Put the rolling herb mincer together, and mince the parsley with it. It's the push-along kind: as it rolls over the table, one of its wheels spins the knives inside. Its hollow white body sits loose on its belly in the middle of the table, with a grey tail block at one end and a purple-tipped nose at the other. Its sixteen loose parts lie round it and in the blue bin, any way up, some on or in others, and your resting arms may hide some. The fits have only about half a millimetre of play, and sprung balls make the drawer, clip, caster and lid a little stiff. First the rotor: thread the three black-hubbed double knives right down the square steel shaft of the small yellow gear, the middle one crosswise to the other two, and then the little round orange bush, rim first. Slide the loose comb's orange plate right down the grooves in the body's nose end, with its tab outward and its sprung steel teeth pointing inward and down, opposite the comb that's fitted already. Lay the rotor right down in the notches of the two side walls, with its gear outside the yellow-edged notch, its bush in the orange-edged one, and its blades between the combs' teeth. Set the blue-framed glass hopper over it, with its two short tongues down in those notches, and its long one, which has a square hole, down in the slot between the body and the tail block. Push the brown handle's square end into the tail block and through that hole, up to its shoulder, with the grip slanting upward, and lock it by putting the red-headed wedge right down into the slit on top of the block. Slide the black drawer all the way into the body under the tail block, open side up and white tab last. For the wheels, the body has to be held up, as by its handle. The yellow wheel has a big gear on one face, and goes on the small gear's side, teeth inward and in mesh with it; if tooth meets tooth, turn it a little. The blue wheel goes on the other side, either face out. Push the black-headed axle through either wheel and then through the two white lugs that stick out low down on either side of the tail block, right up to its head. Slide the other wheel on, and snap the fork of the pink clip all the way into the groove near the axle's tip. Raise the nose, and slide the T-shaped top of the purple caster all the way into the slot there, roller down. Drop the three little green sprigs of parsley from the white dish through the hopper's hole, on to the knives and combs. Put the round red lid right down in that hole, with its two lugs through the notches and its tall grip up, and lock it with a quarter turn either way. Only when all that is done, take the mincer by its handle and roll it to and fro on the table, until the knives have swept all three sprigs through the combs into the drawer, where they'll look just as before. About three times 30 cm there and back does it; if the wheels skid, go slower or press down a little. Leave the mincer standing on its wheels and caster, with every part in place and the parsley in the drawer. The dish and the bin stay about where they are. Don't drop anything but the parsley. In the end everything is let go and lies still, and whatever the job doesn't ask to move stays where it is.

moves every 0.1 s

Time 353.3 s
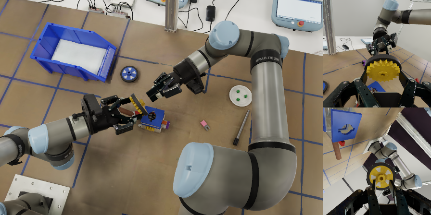C572 R488668313418517445534436431036 L479672306585532541550473418077

R504500504
R504500503
R504500503
R504500503
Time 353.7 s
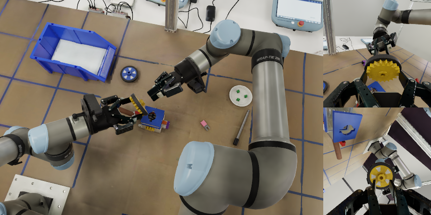C572 R488668313418517445534436431036 L479672306585532541550473418077

R504500503
R504500503
R504500503
R504500503
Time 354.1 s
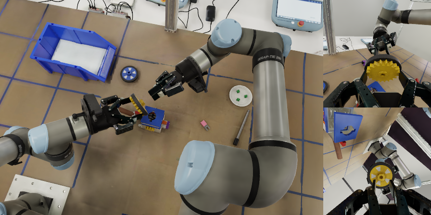C572 R489668314418517445534436431036 L479672306585532541550473418077

R504500503
R504500503
R503500503
R502501502
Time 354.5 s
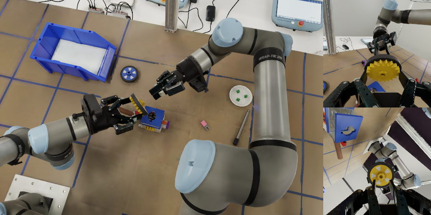C572 R490667314418517445534436431036 L479672306585532541550473418077

R502501502
R501501501
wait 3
R501501500501499500500
R505505499503499500500
R510510498507498500500
